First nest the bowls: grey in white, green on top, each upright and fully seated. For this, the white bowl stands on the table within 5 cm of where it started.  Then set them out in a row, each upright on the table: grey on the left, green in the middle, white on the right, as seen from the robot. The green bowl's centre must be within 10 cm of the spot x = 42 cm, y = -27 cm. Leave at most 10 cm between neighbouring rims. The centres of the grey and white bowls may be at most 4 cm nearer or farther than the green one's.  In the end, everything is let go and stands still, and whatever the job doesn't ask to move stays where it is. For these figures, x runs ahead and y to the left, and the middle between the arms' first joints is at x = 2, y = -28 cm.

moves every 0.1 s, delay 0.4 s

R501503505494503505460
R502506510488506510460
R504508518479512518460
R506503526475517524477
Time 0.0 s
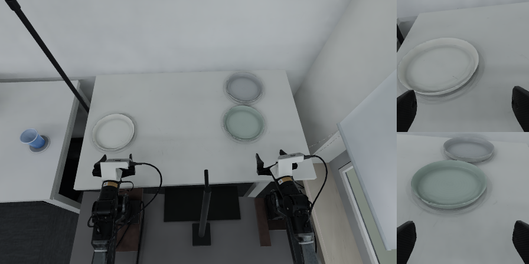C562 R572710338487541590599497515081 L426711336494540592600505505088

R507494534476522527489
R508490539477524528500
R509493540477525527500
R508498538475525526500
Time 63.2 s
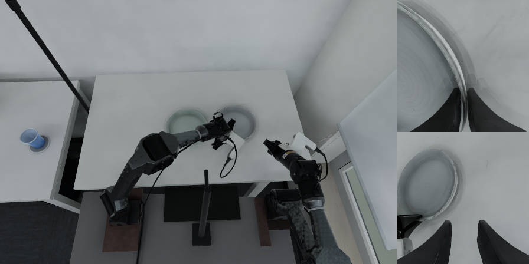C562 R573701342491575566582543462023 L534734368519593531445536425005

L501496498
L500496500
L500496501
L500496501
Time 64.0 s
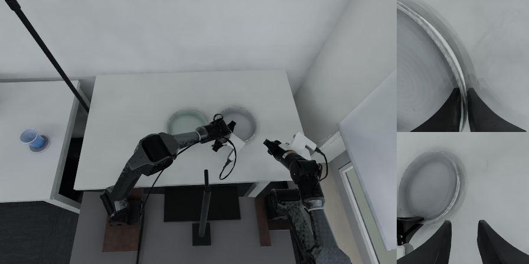C562 R573701342491575566582543462023 L534734366519593530443536426005

L501498502
L501498502
L501498502
L501498502
L501498501
L501498501
L501498501
L501498501
hold
R500500500500500500491 L501499501500499500520
R500500500500500500491 L501499501500499499520
R500500500500500500494 L500500501500499500515
L498504499
L498507499
L498506499
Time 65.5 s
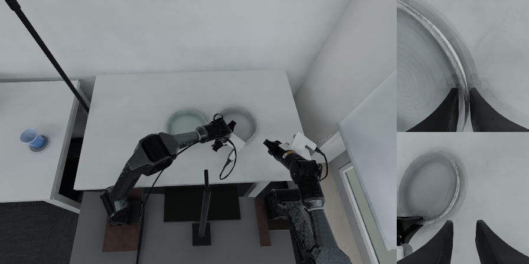C562 R573701342491575566582543462015 L534732366520593531444537426022

L498506499
L498506499
L498505499
L497499497
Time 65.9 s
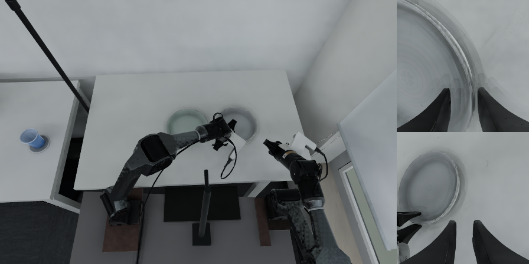C562 R573701342491575566582543462014 L535732366521593531445537425024

L496491496
L494480493
L494470491
L478467489502496497500
L463472488503491496500
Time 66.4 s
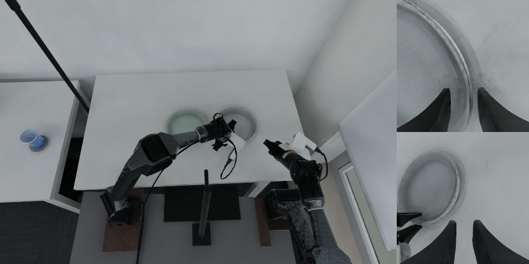C562 R573701342491575566582543462014 L534732366519593530444536425024

R496506506496503503500 L446477487504486496500
R493512511492507507500 L439480489506484495500
R487519520486514513500 L435481490507482494500
R484524527482518516500 L435482491507482494500
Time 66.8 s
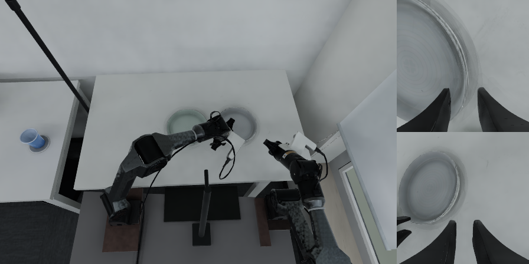C562 R573701342491575566582543462014 L528723362519593531448537423024

R481527530480521518500 L434485492507482495500
R479528531480521518500 L433487492507482495500
R481524525482519517500 L432490492507481496500
R483521520485516515500 L432492492506481496500
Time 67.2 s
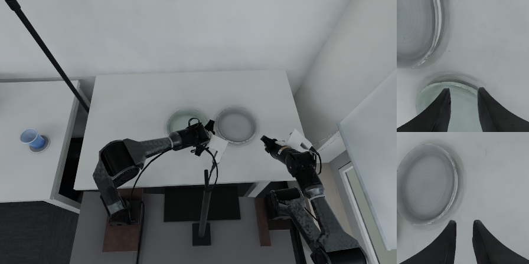C562 R569707346489583555572545447014 L507715356517590541466544417024

R488515513488511511500 L431495491506481497500
R492509508492509508500 L428497491505481499500
R496504503495506505500 L427500490505481501500
R498500498497504503500 L427501490504481502500
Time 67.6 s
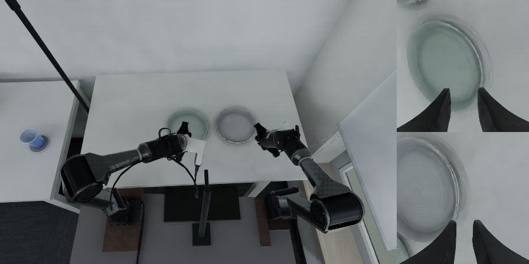C562 R563716355484592537552540424014 L486708352514585551489553416024

R500499496498502502500 L426503490504481502500
R500498495 L426504491504481502500
R501498495 L426505491503481503500
R501498495 L427506490502482503500
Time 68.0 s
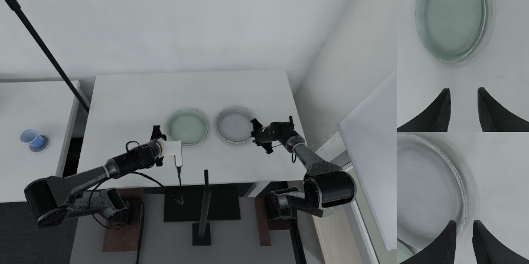C562 R561719359482593532544537418014 L464703347509580559512558420024

R500498495 L438508490500485504500
R500499495 L450510491499489504500
R500499496 L468510497499494503500
R500499498 L479509502499497503500
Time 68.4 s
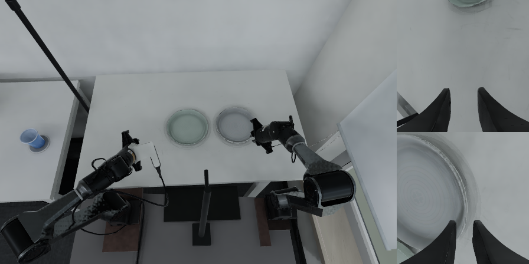C562 R561719359482593532543537418014 L440700343498575567535563431024

L492508506
L498507508497502501500
L501507509497502500500
L502507509
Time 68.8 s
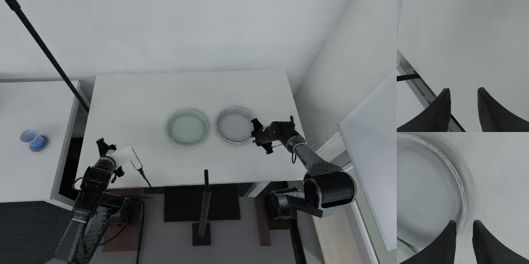C562 R561718358481593532543537417014 L425701338488573568543565438024

L502506510
L501506510
L501507508
L501507505
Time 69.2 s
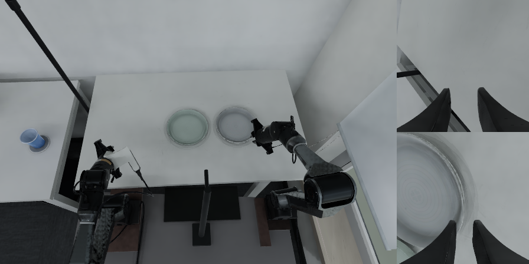C562 R561718358481593531543537417014 L424701337488573567542565437024

L500505503
L500504501
L500502500
hold
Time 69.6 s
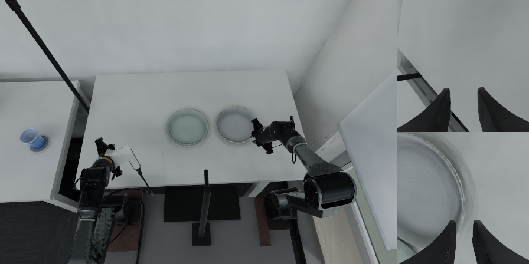C562 R561718358481593531543537417014 L425701339489573567541565436024

hold
hold
R497509503500500500486
R494517506500500500486
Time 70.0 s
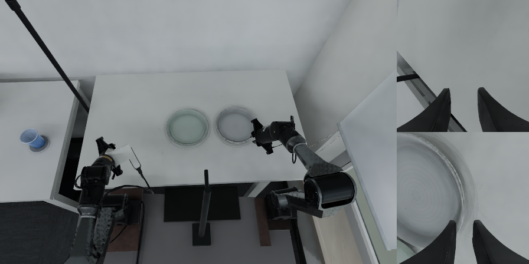C562 R561718358481593531543537417014 L425702340489574566541564435024

R493521508
R493523507
R495518506
R496514504
R497509502
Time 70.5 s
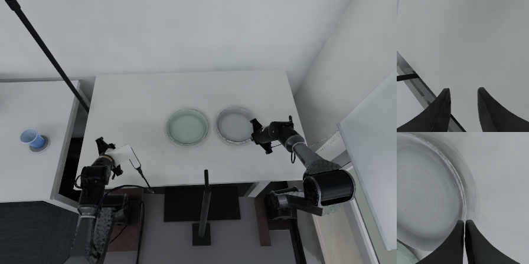C562 R560721359481593531543537418000 L425702340489574566542564436024

R497506500
R498504499
R498504499
R498504499
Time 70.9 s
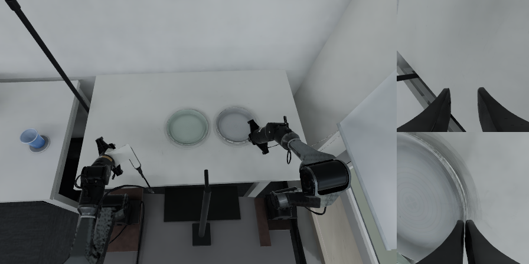C562 R559725361481593532542537417000 L425702340489574566542564436024

R498504499
R499503499
hold
hold
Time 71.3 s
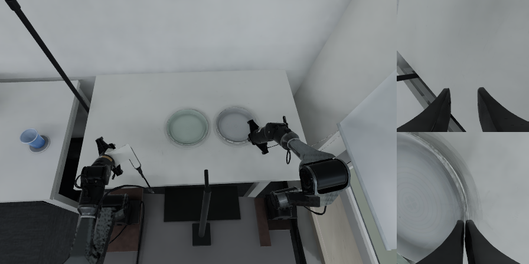C562 R558726361481593532542537417000 L425702340489574566542564436024

hold
hold
R500501500
R500501501
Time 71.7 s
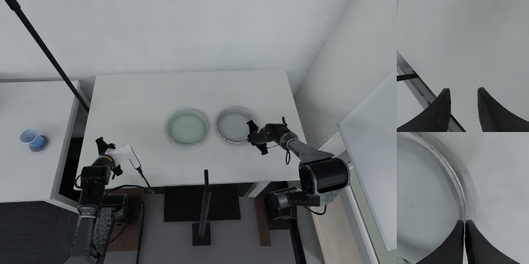C562 R558726360481593532543537417000 L425702340489574566542564436024

R500502501
R499502501
R499502501
R499502501
R500502501
R500502501
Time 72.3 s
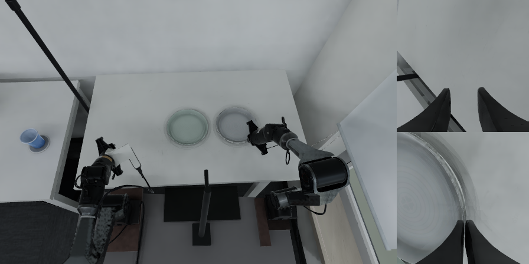C562 R558727361481593531542537417000 L425702340489574566542564436024

R500502501
R500502501
R499502501
R499502501
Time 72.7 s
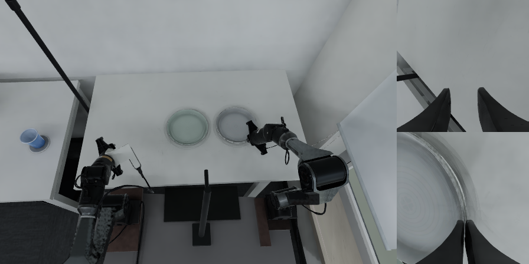C562 R558728361481593531542537417000 L425702340489574566542564436024

R499502501
R500502501
R500502501
R500502501
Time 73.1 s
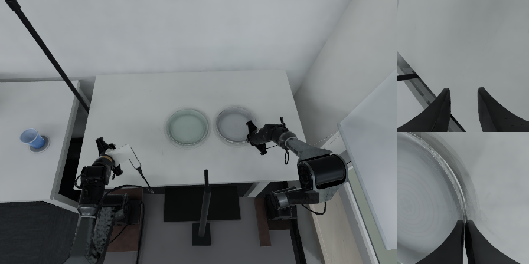C562 R558728361481593531543537417000 L425702340489574566542564436024

R500502501
R500502501
R500502501
R500502501
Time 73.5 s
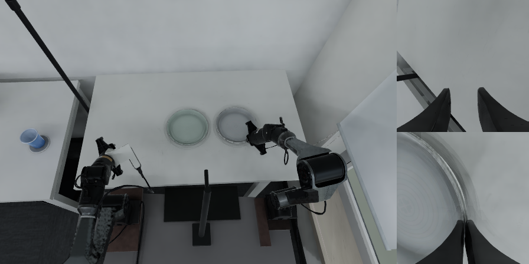C562 R558729362481593531542537417000 L425702340489574566542564436024

R500500500
hold
hold
hold
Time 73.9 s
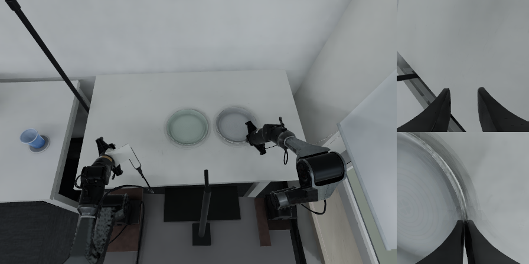C562 R558730362481593531542537417000 L425702340489574566542564436024

R500500500500500500514
R500500500500500500510
R500500500500500500506
hold
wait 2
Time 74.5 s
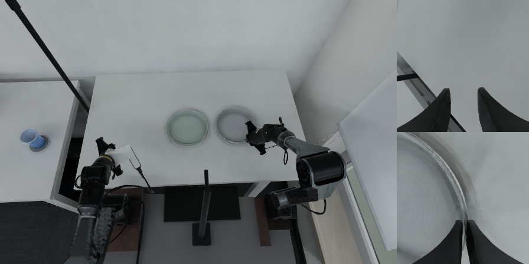C562 R558730362481593532542537417010 L425702340489574566542564436024

R500502500
R500503500
R500502500
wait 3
R500501501
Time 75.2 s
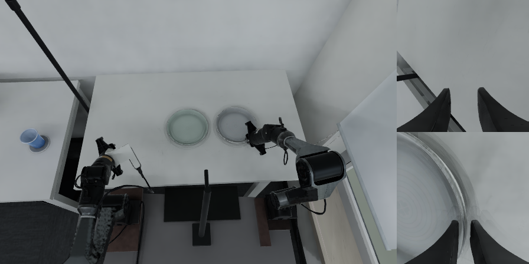C562 R558730362481593531542537417010 L425702340489574566542564436024

R499501501
hold
hold
hold
hold
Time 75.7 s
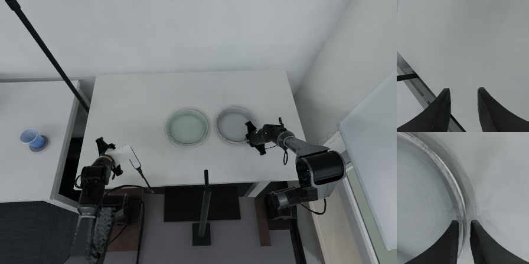C562 R558731362481593531542537417010 L425702340489574566542564436024

R500500500500500500490
R500500500500500500490
hold
hold
hold
